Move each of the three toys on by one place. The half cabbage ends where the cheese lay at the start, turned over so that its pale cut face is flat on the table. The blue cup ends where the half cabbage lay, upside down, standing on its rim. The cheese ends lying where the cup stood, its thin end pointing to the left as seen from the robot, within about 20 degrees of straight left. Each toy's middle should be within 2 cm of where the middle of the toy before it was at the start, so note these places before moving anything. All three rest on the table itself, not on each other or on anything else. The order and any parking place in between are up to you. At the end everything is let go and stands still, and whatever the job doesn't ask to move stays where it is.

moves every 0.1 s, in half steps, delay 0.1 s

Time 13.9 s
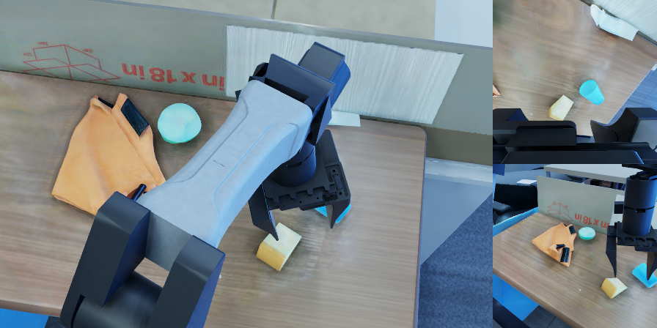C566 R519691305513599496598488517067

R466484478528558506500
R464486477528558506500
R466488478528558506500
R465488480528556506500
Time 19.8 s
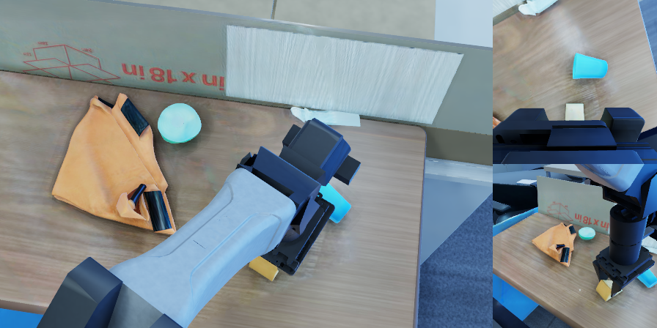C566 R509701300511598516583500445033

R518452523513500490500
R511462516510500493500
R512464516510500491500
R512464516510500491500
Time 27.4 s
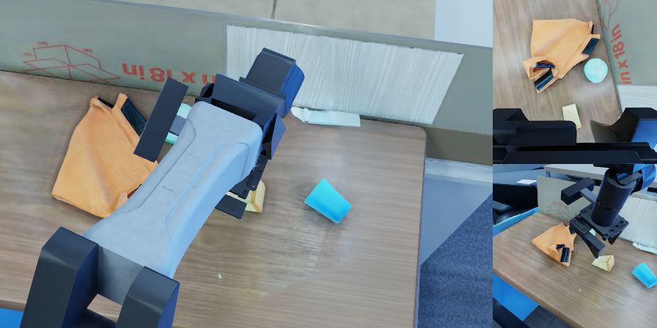C566 R498694325473591530542483589067

R461482518532544532500
R463482514530540535500
R464486512529538539500
R465486511528536541500
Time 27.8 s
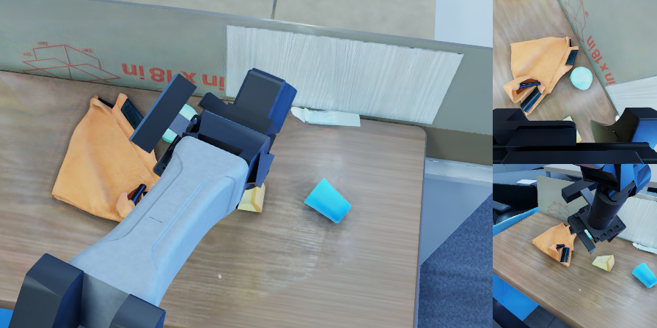C566 R494694330470581551560474576067

R465486509527534543500
R469486506526532544500
R472488505527528547500
R473494501524524550505
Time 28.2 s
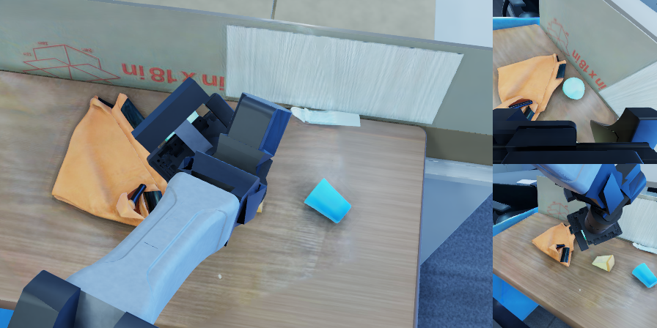C566 R491696333468567566574474562067

R472500499522520554505
R474498499521516555500
R473500497521512557500
R476506496517504560500
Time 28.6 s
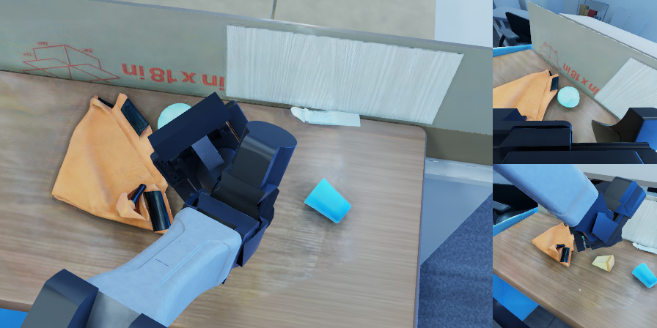C566 R489696337464547581584479550072

R475512491514500563500
R477494498518488558500
R474474504519480555500
R471474502513480541500
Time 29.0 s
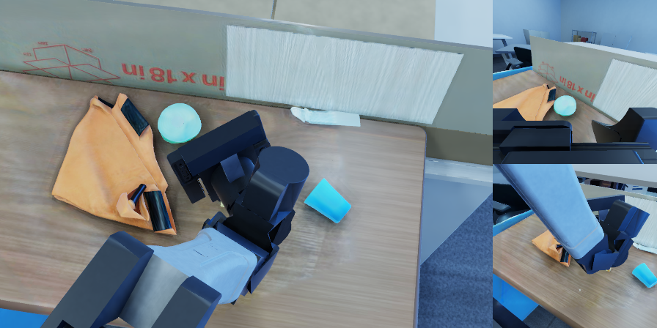C566 R489695342455520587587490548072

R468484494500482530500
R474488495499486517500
R485482504504490506500
R490482507505492502500
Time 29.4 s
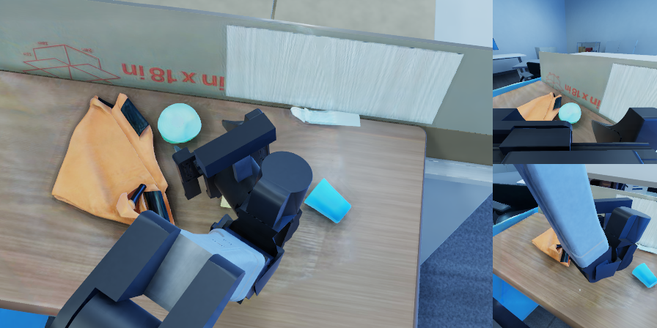C566 R486694341448514585585500552072

R493484506504494502500
R498484505504496500500
R499484506504496500500
R499484506504496500500
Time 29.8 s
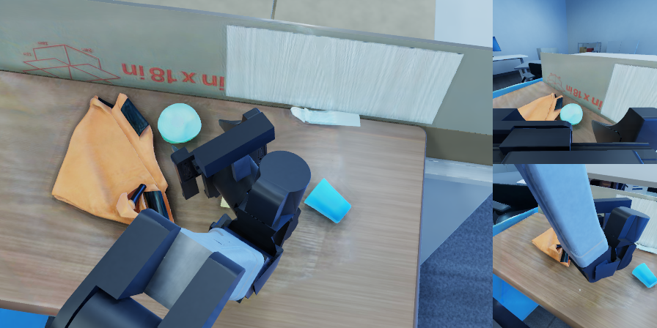C566 R485694342447514584585501553072

R499484506504496500500
R500484504
R500488504
R499492502
R499494502
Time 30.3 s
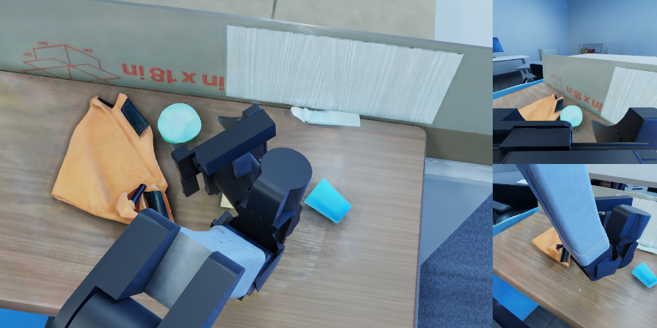C566 R485693342446513583584500554072

R500496500
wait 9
R481498522506492496500
R462498546511484494500
R455504552509482495500
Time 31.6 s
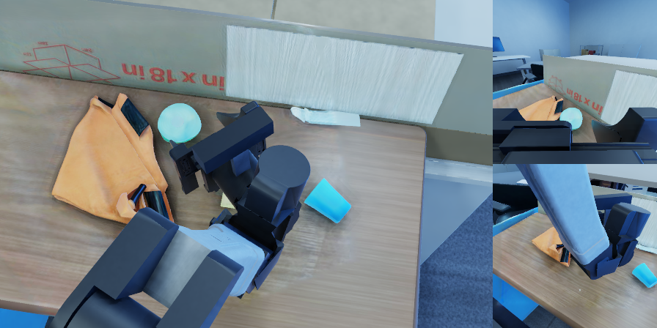C566 R483691344444510582582496556072

R458524540503484499500
R466528531500488500500
R480524520497492501500
R490522509495496502500
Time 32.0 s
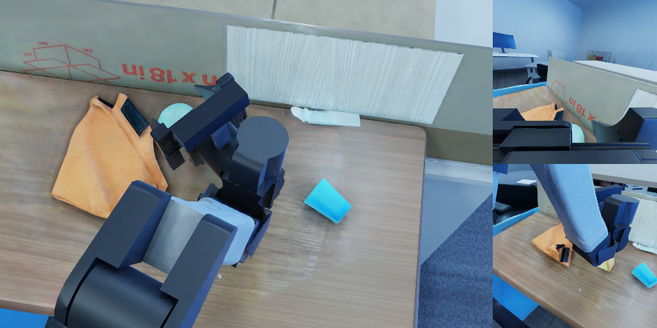C566 R477690352437508577577489563072

R497520501
R498522499494500504500
R498524499494500504500
R499524497494500504500
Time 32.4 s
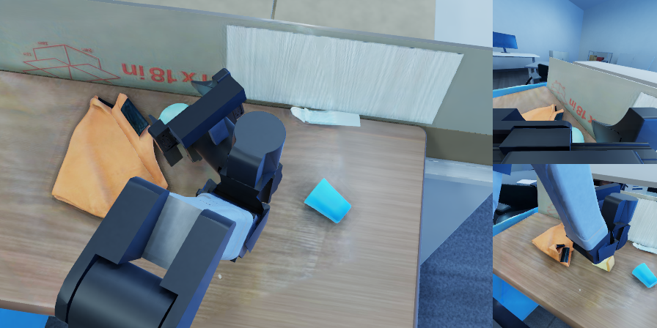C566 R476690353436507577576489564072

R499520497495500502500
R498510499
R498504499
R498504499
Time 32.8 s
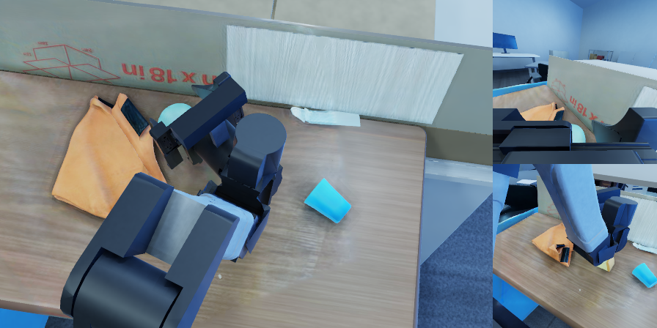C566 R476692353436508577576491564072

R497522497494500504500
R498540495489500504500
R496548494487500505500
R496542494489500506500
R497528497494500504500
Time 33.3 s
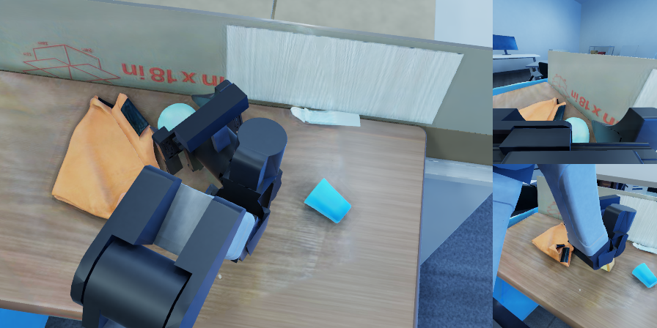C566 R476698352436511576576497565072

R499518497
R499504497
R498500499
R499500497500500500495
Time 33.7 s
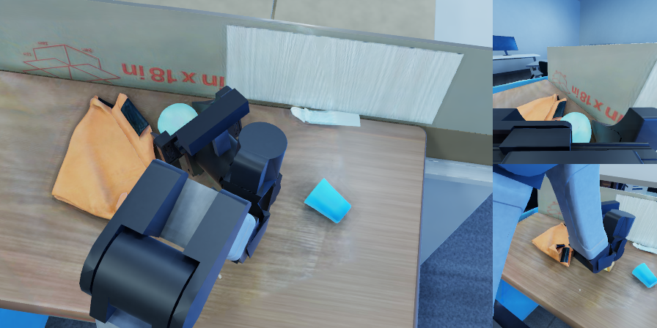C566 R475701351436512576576499565072

R499500497500500500495
R499500497500500500490
R499500497500500500490
R499500497500500500490
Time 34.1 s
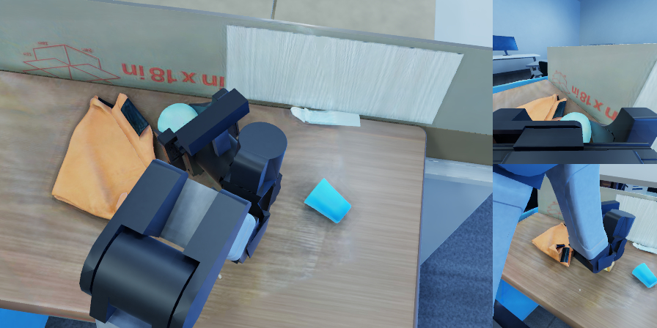C566 R475701352436512576576499565059

R499500497500500500490
R499500497500500500495
R499500497499500502490
R499500497499500502495
